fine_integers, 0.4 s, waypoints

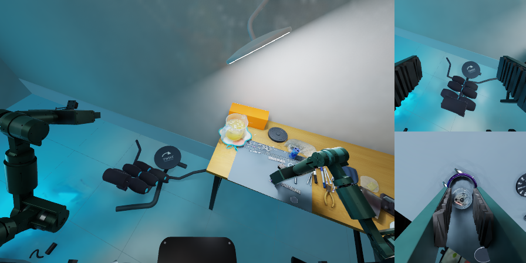R 414 -394 40, 19 6 -98, 29 -96 0, 22. L 551 449 340, 74 -2 -67, -3 -100 0, 80. Base. Camera 59 1 830, 64 0 -77, 0 -100 0
41420,-39386,3985,-30662,-4533,-3122,2163,55130,44866,34022,28658,-400,12706,8000,0,0,0

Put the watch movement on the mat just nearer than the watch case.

38405,-36401,4985,-30952,-1767,-3572,1427,55139,44861,34024,28679,-458,12687,8000,-1,0,-2
